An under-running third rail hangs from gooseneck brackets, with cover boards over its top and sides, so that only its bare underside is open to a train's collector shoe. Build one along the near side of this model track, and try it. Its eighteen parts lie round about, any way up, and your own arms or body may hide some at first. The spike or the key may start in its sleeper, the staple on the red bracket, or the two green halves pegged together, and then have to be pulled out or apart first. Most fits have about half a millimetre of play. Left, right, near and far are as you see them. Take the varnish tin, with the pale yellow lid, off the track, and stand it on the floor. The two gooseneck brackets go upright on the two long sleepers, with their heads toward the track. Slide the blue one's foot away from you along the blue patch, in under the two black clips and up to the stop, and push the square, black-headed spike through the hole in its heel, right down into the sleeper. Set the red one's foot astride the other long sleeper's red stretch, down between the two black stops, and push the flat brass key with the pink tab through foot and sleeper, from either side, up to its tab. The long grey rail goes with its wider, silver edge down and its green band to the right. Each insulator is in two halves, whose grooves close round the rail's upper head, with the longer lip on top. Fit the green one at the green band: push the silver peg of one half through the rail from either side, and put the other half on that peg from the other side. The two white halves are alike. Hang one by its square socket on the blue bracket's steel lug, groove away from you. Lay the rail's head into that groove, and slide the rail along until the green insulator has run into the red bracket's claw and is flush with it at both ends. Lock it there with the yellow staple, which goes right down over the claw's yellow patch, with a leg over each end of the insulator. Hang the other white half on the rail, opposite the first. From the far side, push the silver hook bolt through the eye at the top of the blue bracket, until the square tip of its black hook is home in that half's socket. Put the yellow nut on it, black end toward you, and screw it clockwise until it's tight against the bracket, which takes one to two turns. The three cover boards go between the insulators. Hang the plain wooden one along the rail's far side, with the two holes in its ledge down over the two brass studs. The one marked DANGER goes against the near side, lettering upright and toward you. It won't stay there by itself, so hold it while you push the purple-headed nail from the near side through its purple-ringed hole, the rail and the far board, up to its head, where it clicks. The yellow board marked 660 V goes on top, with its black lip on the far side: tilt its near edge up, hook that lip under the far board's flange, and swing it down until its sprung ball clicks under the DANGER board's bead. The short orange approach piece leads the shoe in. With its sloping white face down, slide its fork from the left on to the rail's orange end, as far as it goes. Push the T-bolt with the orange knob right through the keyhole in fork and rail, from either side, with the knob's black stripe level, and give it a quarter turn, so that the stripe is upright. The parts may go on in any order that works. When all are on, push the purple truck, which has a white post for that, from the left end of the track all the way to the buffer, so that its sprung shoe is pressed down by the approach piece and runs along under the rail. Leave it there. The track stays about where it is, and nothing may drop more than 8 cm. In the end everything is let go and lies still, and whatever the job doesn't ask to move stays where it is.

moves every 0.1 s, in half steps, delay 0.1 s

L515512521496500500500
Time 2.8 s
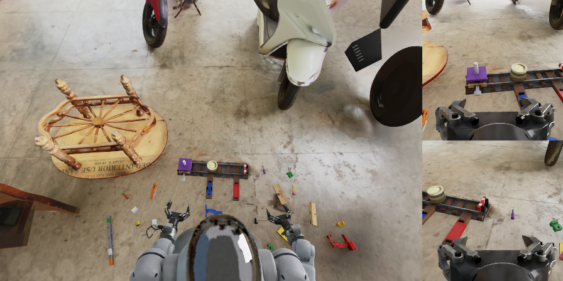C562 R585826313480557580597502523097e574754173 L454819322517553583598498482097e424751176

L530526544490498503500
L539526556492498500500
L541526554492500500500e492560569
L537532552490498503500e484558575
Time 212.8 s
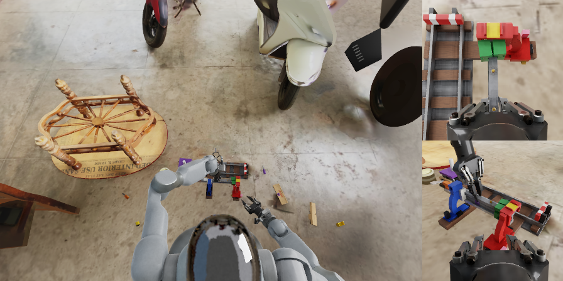C562 R546849329452555568583501556039e617756213 L517865364527596497494498400016e442736318

L528498495
L532496494
L500500500500500500490
hold
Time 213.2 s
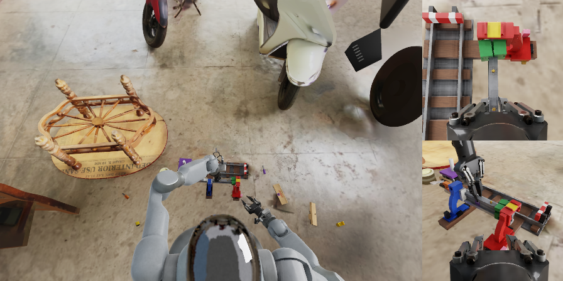C562 R546849329452555568583501556039e617756213 L517865364526597496494498400016e443736318

hold
L504500500
L504500500
L498500500
L494498502500502500490
L494498502
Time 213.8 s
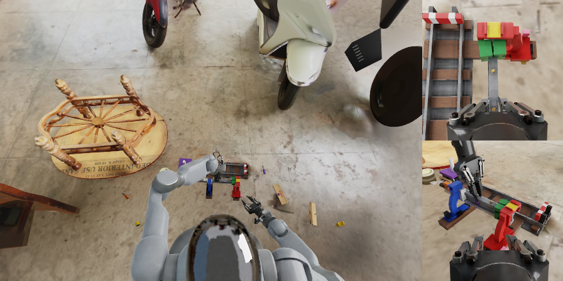C562 R546849329452555568583501556039e617756213 L517865364526596496494498400016e443736318

L496500502
hold
L496500502
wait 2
L500498500
L504498498500502504490
L510498497
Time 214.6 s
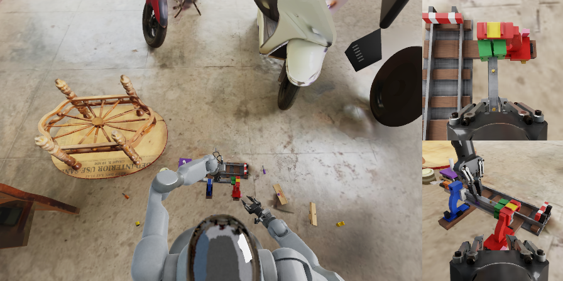C562 R546849329452555568583501556039e617756213 L517865364525597496493498400016e443736318

L516498499
L518498499
L522498499
L526498499
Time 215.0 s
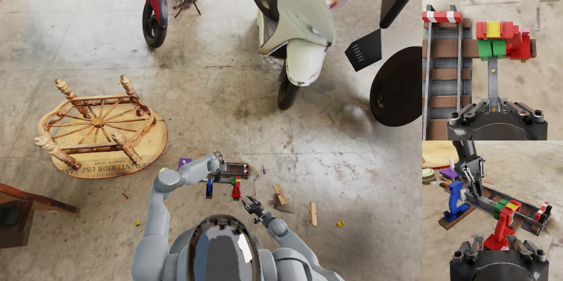C562 R546849329452555568583501556039e617756213 L517865364523597496493497400016e445736318

L500500500500500500490
hold
hold
hold
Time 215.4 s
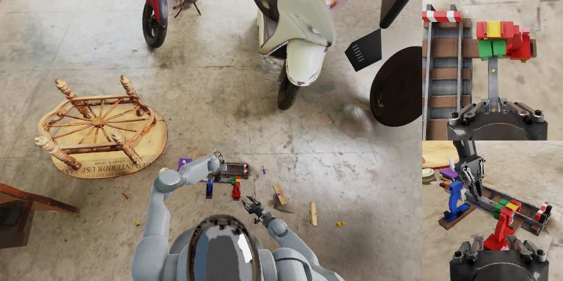C562 R546849329452555568583501556039e617756213 L517865364523597496493497400016e445736318

hold
L508498496
L512496491
L511494489
L510496491
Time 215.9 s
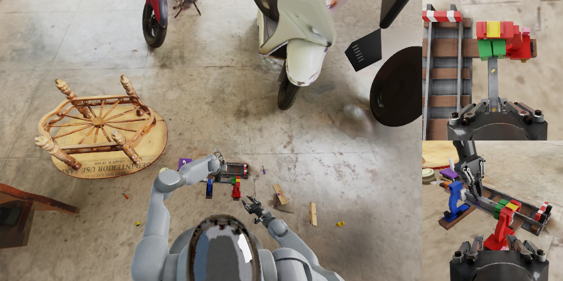C562 R546849329452555568583501556039e617756213 L517865364523597497494498400016e445736318

L508500496
L508498498
L508496502
L508496502
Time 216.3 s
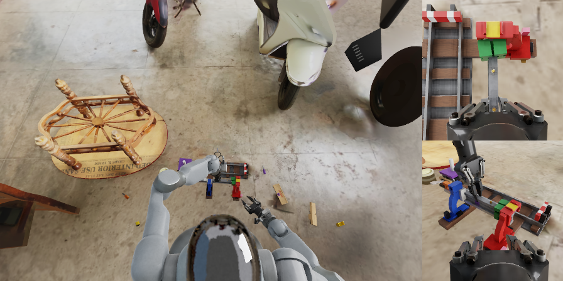C562 R546849329452555568583501556039e617756213 L517865364523597496493497400016e445735318

L510494501
L510494497
L512494495e492504496
L516494495
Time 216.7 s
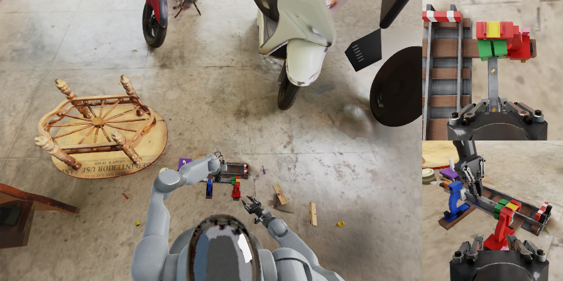C562 R546849329452555568583501556039e617756213 L517865364522597496493498400016e445736318

L522496495
L526496495
L530496496
L534496496
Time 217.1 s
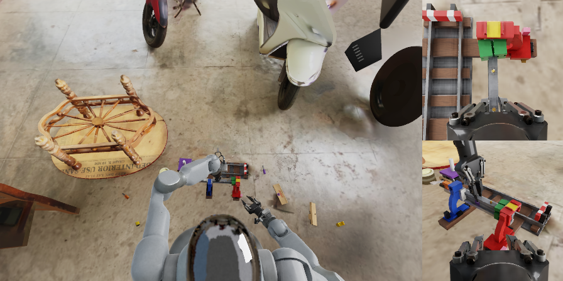C562 R546849329452555568583501556039e617756213 L517865364522598496494497400016e445736317

L500500500500500500490
hold
L504500498
L504500500
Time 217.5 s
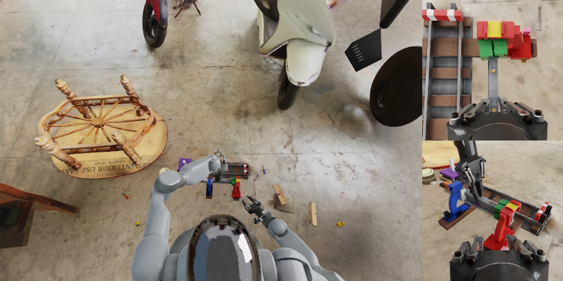C562 R546849329452555568583501556039e617756213 L517865364522598496494497400016e445737317

L504500500
L494500500
L482500501
L476498501
L474500503
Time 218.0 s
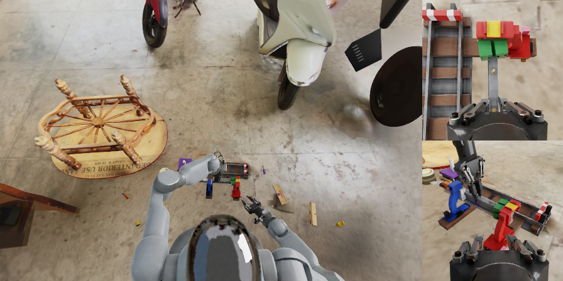C562 R546849329452555568583501556039e617756213 L515865364522597496494497400016e444736317

L480500503
L488500501
L486500501
L482500503
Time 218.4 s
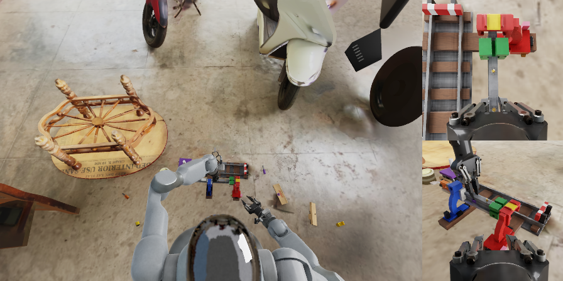C562 R546849329452555568583501556039e617756213 L513865364523597496494497400016e441736317

L480500503
L482500503
L490500503
L494500500
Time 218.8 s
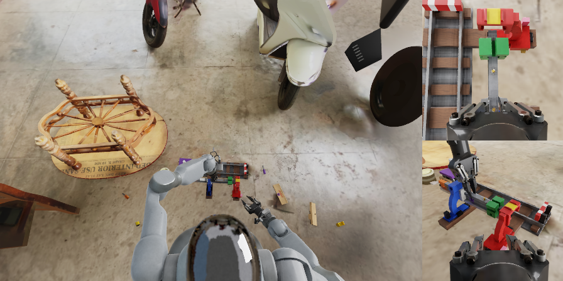C562 R546849329452555568583501556039e617756213 L511865364523597496494497400016e440735317

L494500500
L494500502
L494500502
L496500502
L496500502
L494500502
L494500502
L494500502
L496500502
L496500502
L496500502
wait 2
R495498516498486494523
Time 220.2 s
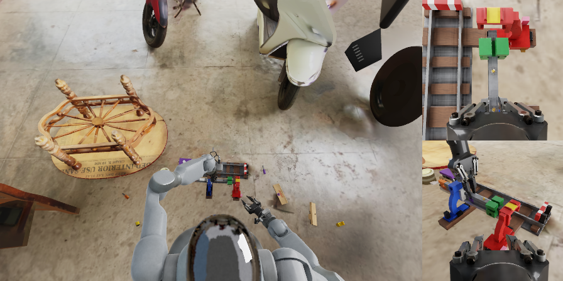C562 R546849329452555568583501556039e618756214 L510865364522597496494497400016e440735317

R488498535493472488523
R493494548493468484516
R494498542493468484500
R492502538491468484500
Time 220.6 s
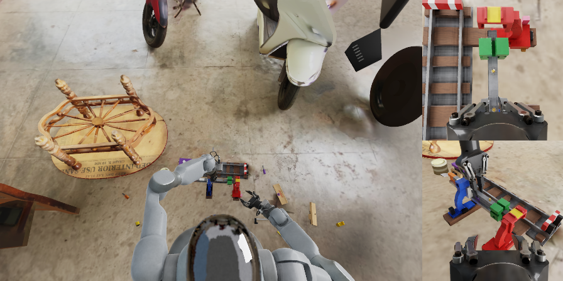C562 R543848336444563554568498573062e620757226 L510865365522597496494497400016e440735317

R494502540491470484500
R492500542491468486500
R492504538491468486500
R492504542493470484500
